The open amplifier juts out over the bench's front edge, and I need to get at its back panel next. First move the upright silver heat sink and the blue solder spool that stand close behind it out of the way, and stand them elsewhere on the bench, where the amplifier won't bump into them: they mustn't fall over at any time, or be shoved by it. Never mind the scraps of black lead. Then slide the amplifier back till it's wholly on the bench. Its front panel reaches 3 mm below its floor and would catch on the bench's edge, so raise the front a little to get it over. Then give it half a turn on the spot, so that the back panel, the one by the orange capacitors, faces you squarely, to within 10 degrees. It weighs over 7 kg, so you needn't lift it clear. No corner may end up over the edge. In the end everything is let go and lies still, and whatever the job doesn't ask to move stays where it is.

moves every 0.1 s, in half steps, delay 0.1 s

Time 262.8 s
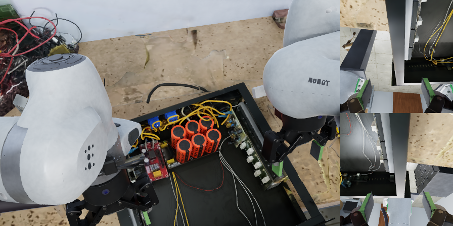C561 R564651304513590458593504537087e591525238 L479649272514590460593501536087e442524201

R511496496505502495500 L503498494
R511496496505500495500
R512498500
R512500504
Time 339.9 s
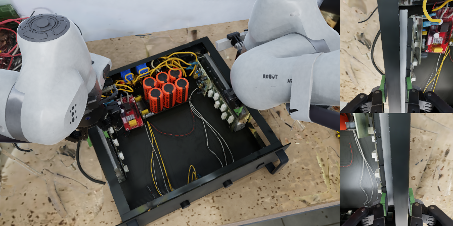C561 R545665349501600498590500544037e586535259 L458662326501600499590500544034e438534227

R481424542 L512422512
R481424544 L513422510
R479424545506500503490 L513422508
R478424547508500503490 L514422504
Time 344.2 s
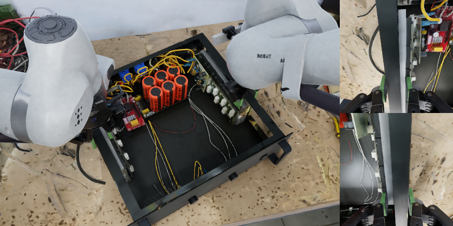C561 R545665353503600493586501551037e585538264 L460662325500600499587500549034e439534227

R444426558515494506490 L515424456502488498490
R444426558515494506490 L515424456502488498490
R444426556515494504490 L515424456502488498490
R500500500500500500490 L500500500500500500490
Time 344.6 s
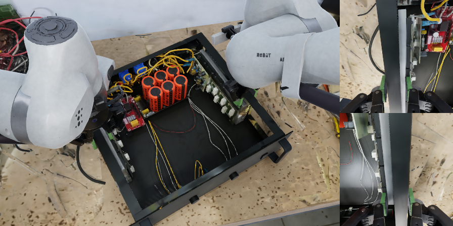C561 R545665354503600494585501552037e585538264 L460662325500600499586500550034e439533226

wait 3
R500500500500500500517 L500500500500500500520
R500500500500500500517 L500500500500500500520
R500500500500500500517 L500500500500500500520
R498500498500500500510 L500498500500500500514
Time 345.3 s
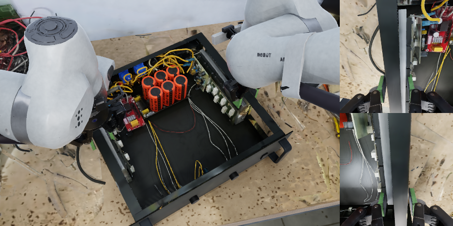C561 R546665354503600494585501552048e585538264 L460662324500600499586500550046e439534226

R491498494 L502494502
R485496492 L504492503
R485496494 L504490503
R489496494 L503490505
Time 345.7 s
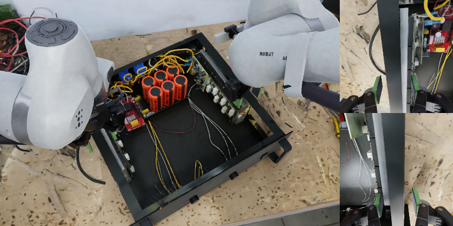C561 R546665355502600494585501552054e585539265 L460663324500600499586501550053e439534227

R493496495 L502492502
R498496498 L500492500
R500496498 L500494498
R502496498 L500496498
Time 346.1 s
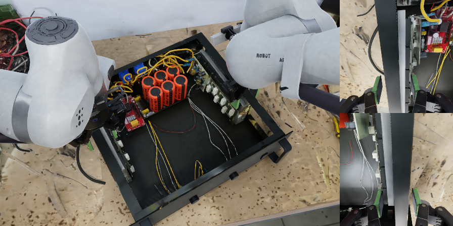C561 R545665354502600494585501553054e585539265 L461662325500600499586500550053e439534227

R502498500508504503500 L501500494
R503500505513504506500 L500504488502496500500
R504500501514502504500 L500504488
R509498493508502503500 L500504488
R512494490 L500504490
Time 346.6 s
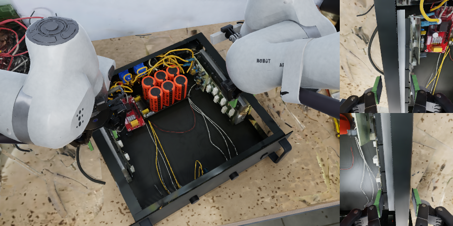C561 R544666356500600498585501552054e585538264 L461662325500600499587500550053e439534227

R511492492 L500502490
R511492494 L499502492
R511492494 L499500494
R511494496
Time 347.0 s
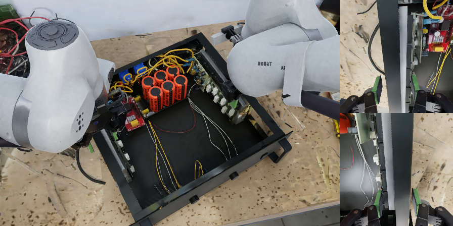C561 R544666355500600499585500552054e585538263 L461663324500600500586500551053e439533226

R509496495
R505498497
hold
hold
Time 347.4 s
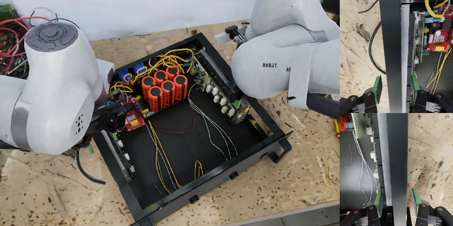C561 R546665354500600500586500551054e586537262 L461662323500600500586500552053e439533225

R496502501
R495500503
R495500503
R495500503
R495500503
R495500503
R495500503
R495500503500500500460 L500502502500500500460
R495500503500500500460 L500502502500500500460
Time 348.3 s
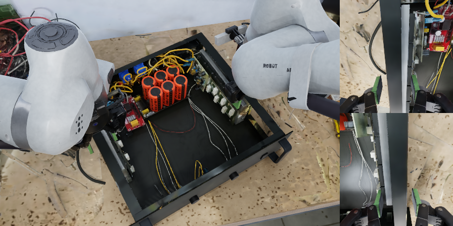C561 R546665354500600500586500551053e586537262 L461662323500600500586500552053e439533225

R495500503500500500460 L500502502500500500460
R501502504500500500463 L500502502498500500463
R501502504500500500463 L498502500498500500466
R501502504500500500463 L498502500498500500466
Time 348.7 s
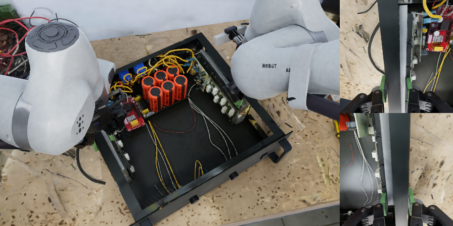C561 R545665354500600500586500551037e586537262 L461662324500600501586500552034e440533225

R501502504 L498502500498500500466
R501502504
R501502504
R501502504
R501502504
R501502504
R501502504
R501502504
R501502504
R501502504
R501502504
R501502504
R501502504
R501502504
R501502504
R501502504
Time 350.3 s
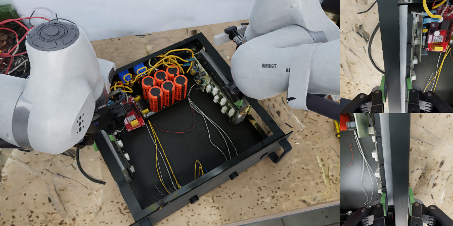C561 R545665354500600500586500551037e586537262 L461662324500600500586500552034e440533226

R501502504
R501502504
R497494506 L499494504
R495488507 L501486506
R494482509 L501480508
R492474511 L502472512
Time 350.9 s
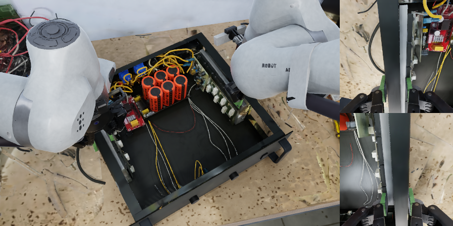C561 R545665354500600499586500551037e586537262 L461662324500600499586501552034e440533226

R492468515 L504466511
R489462518 L504458511
R486454522 L506450511
R484448526 L508444511
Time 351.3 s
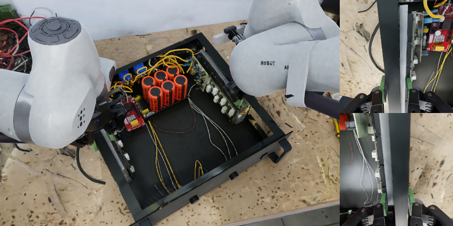C561 R545665354501600498586501551037e586537263 L461662324500600498586502552034e440534226

R481442529506500501490 L508436511507500497490
R480434535508500501490 L510430512507502497490
R478428539508500501490 L512422512507502497490
R475422543510500502490 L512414512509502497490
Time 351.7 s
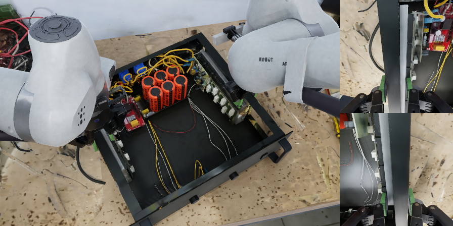C561 R545665354502600496586501551037e585538263 L461662324500600497585502552034e440534227

R473422544512500502490 L515416510509502497490
R473422544512500504490 L515416506509502497490
R470422546514500504490 L515416504509502497490
R468422548514500504490 L516416503508502499490
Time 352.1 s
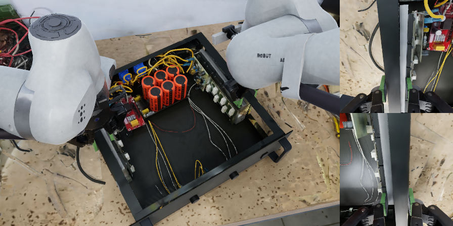C561 R545665354502600494586501551037e585538264 L461662324500600496585502552034e440534227

R468422548515500504490 L516416499508502499490
R466422549515500504490 L517416497508502499490
R466422549515500504490 L517416495508502499490
R464422551515500504490 L517416493508502499490
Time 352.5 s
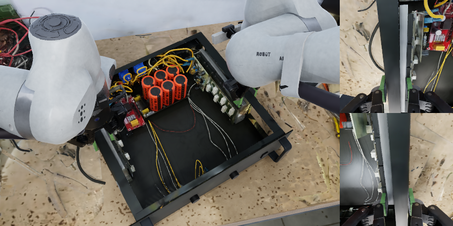C561 R545665354503600493586501551037e585539265 L461662324500600496585502552034e440534227

R464422551515500504490 L518416491508502499490
R462422551515500504490 L518416489508502499490
R462422551515500504490 L518416487508502499490
R461422553517500505490 L518416487508502499490
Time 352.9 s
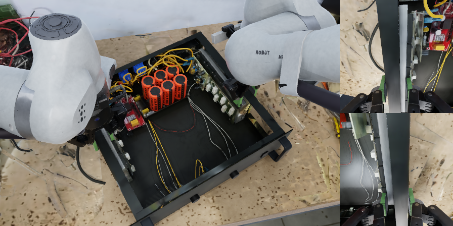C561 R545665355503600493586501551037e585539265 L461662324500600496585502552034e440534227

R459422552517500505490 L519416485508502499490
R459422552517500507490 L519416483508502499490
R457422552517500507490 L519416481508502499490
R457422554517500507490 L520416479508502499490
R455422554517500507490 L520416477508502499490
R455422554517500507490 L520416475508502499490
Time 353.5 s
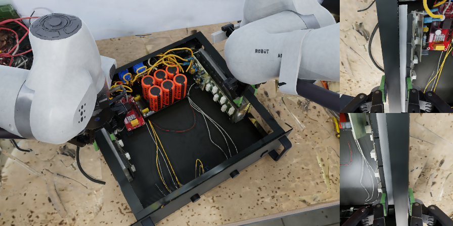C561 R545665355503600493586501551037e585539265 L461662324500600496585502552034e440534227

R455422554517498507490 L520416475508502499490
R453422553517498507490 L521416473508502499490
R453422553517498507490 L521416471508500499490
R451422555517496507490 L521416469508500499490
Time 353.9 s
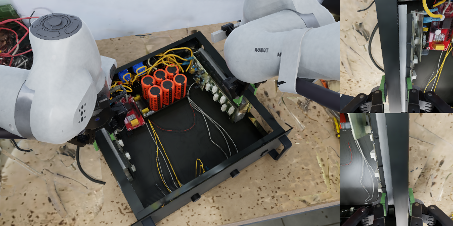C561 R545665356503600492586501551037e584540266 L461662324500600496585502552034e440534227

R451422555517496507490 L521416467508498499490
R451424555517496507490 L522416465508498499490
R449424553519494507490 L522416465508496499490
R449424553519494507490 L522418463508496499490
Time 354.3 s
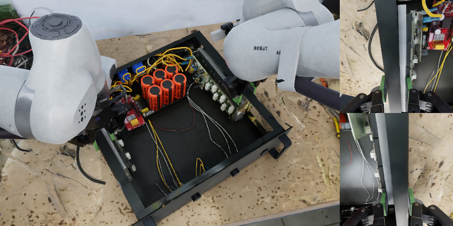C561 R545665356503600492586501552037e584540266 L461662324500600496585502552034e440534227

R449424553519494507490 L522418461508496499490
R447424552519492507490 L523418459508494499490
R447424552517492507490 L523418459508494499490
R447424552517492505490 L523418457508494499490
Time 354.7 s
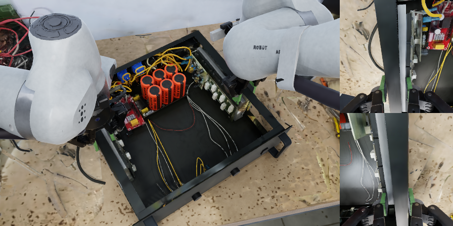C561 R545665357503600492585501552037e584540267 L462662324500600496585502553034e440534227

R447424550517492505490 L523418457508494499490
R446424548517492505490 L523418455508494499490
R446424548517492505490 L523418455510494500490
R446424546517492507490 L523418455510494500490
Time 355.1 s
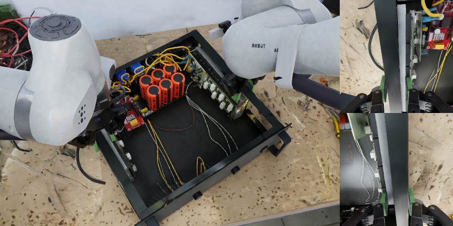C561 R544665358503600492584501553037e584541267 L462662323500600496584502554034e440534227

R446424546517492507490 L523418455508492499490
R446424546517492507490 L524418453508492499490
R446424544517492507490 L526418453508492499490
R446424544517492505490 L526418453508494499490
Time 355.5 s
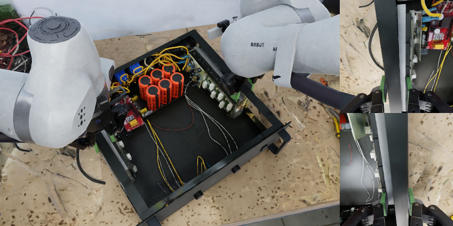C561 R544665359503600493584502555037e584541268 L462662322501600496583502555034e440533226

R446424544517492505490 L526418453508494499490
R446424544517492505490 L526418453508494501490
R444424544517490507490 L526420453508492501490
R445424542517490507490 L526420451508492501490
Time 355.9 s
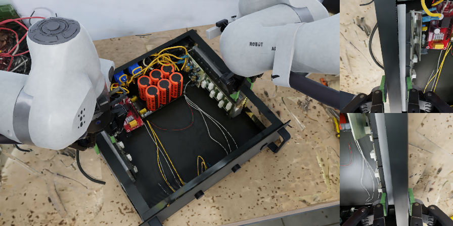C561 R543665359503600493583501556037e584542268 L462662322501600496582502557034e440533225

R445424542517490507490 L526420451508492499490
R445424540517492507490 L526420453508494499490
R445424540517492505490 L526420453508494499490
R445424540517492505490 L526420453508494501490
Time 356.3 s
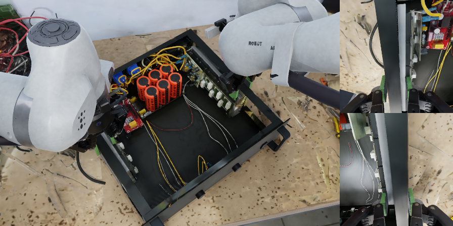C561 R543665360503600493582501557037e583542268 L462662321501600496582502558034e440533225

R443424540515490504490 L526420451508492501490
R443424540515490506490 L528420452508492501490
R443424540515490506490 L528420452508492499490
R443424540515490506490 L528420452508492499490
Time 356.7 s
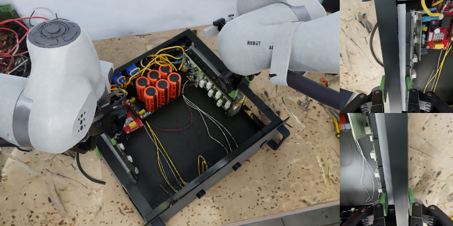C561 R542665360503600493581501559037e583542269 L462662320501600496581502559034e440533224

R443424538515492506490 L528420452508494499490
R443424538515492506490 L528420452508494499490
R443424538515492506490 L528420452508494499490
R500500500500500500490 L500500500500500500490
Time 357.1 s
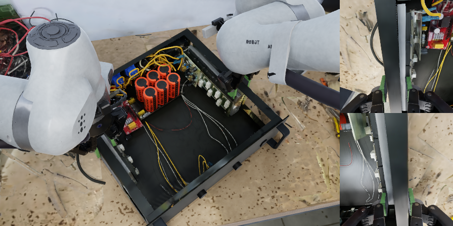C561 R542665361503600493580501560037e583543269 L462662320501600496580502560034e440532224

hold
L496500510
L496500510
L496500510
L496500510
L496500510
L496500510
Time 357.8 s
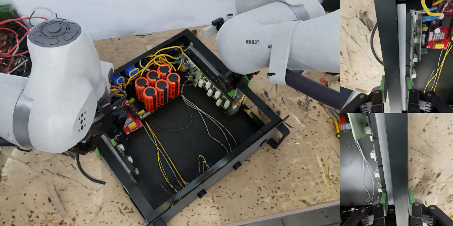C561 R542665361503600493580501560037e583543269 L462662320501600495580502560034e440532224

R500500500500500500517 L496500510502500500520
R500500500500500500517 L498500510502500500520
R500500500500500500517 L496500510502500500520
R498500498500500498511 L498498510504500501513
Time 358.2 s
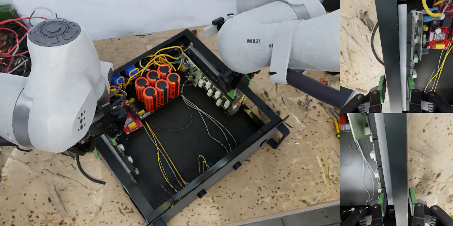C561 R542665361503600493581502559048e584543269 L462662320501600495579503561046e440533225

R497500493 L507496507
R494500489 L514492504
R496500489 L514492502
R500500490 L512494502
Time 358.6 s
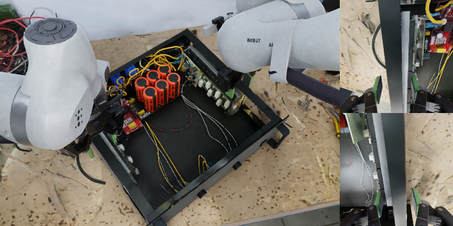C561 R542665362503600494580502560054e584543270 L461662321501600495579503561053e439533226

R501500492 L508496499
R503500492 L502496498
R503500492 L498496498
R503500492 L497498495
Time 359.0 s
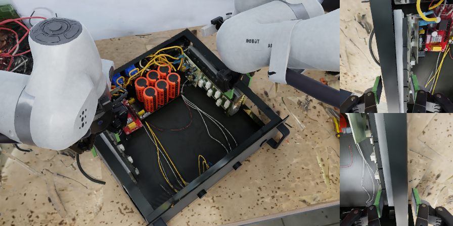C561 R541665362503600494580501559054e584543270 L462662322501600496580502560053e440533225

R505500497504498503500 L495500495
R504500499508496503500 L495502493504496501500
R506500503511494506500 L495504493506494501500
R506498503513492506500 L493506493508492501500
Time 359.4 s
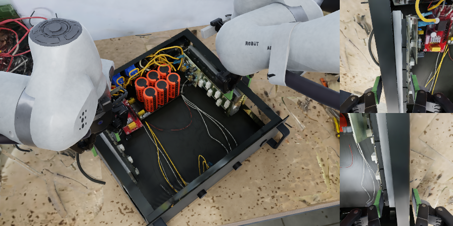C561 R541666361503600494580501560054e583543270 L463662322501600497580501560053e440533225

R508494499511492506500 L491504491506494501500
R511490498508494503500 L491500491504494503500
R513486496506494503500 L491496491
R512484498504494503500 L493494493
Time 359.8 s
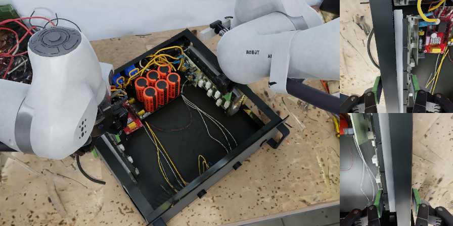C561 R540667362501600498580500560054e584542269 L462663322501600500579499561053e440533225

R512486500504494503500 L493496495
R511488498 L495496493
R507492497 L495498495
R501496496 L497498495
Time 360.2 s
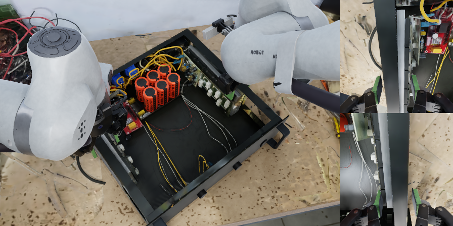C561 R542665362501600500578500562054e584541268 L462663321500600500579500562053e440532224

hold
R494502499
R494502501
R494502501
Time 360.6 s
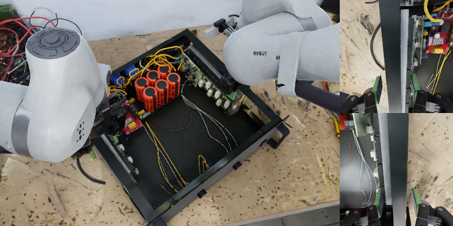C561 R543665361501600500578499563054e585540267 L462662321500600500578500563053e440532224

R494502501
R494502501
R494502501
R494502501
R494502501
R495502503
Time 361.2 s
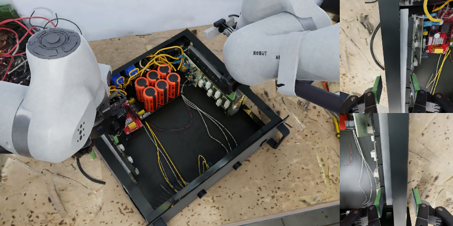C561 R542665361500600500578500563054e585540267 L462662321500600500578500563053e440532224

R497502504
R497502504
R497502504
R499502504500500500460 L500502502500500500460
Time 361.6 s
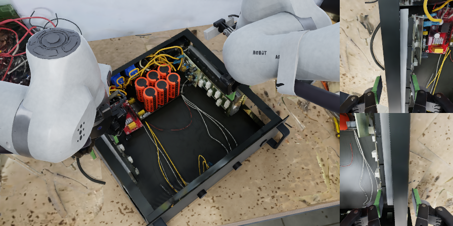C561 R542665361500600500578500563054e585540267 L462662321500600500578500563053e440532224

R499502504500500500460 L500502502500500500460
R499502504500500500460 L500502502500500500460
R499502504500500500463 L500502502498500500463
R499502504500500500463 L500502500498500500466
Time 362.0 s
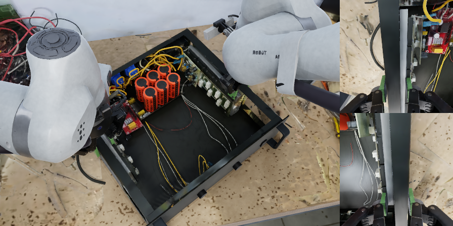C561 R542665361500600500578500562037e585540267 L462662321500600501578500563034e440532224

R499502504500500500463 L500502500498500500466
R499502504 L500502500498500500466
R499502504
R499502504
R499502504
R499502504
R499502504
R499502504
R499502504
R499502504
R499502504
R499502504
R499502504
R499502504
R499502504
R499502504
R499502504
R499502504
R499502504
